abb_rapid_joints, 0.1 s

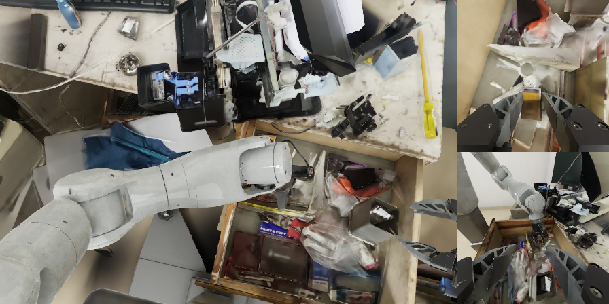R joints -92 17 44 -99 70 -41 57, 268 -307 134, 18 86 -47, 98 -21 1, 55. L joints 56 -82 -18 -72 -3 53 -27, 369 -114 -134, 17 -32 -93, -97 -23 -10, 30. Camera 113 -19 786, 30 8 -95, 24 -97 0
T_ROB_R: MoveAbsJ [-92.1,17.5,43.8,-99.1,70.5,-41.3,57.0], vmax, fine, tool0;
T_ROB_R: g_MoveTo 55.4;
T_ROB_L: MoveAbsJ [55.5,-81.8,-18.1,-71.5,-3.0,53.0,-26.6], vmax, fine, tool0;
T_ROB_L: g_MoveTo 29.7;

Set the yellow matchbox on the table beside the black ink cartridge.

T_ROB_R: g_MoveTo 55.5;
T_ROB_L: MoveAbsJ [55.0,-79.9,-16.8,-71.7,-5.8,55.3,-24.0], vmax, fine, tool0;
T_ROB_L: g_MoveTo 19.6;
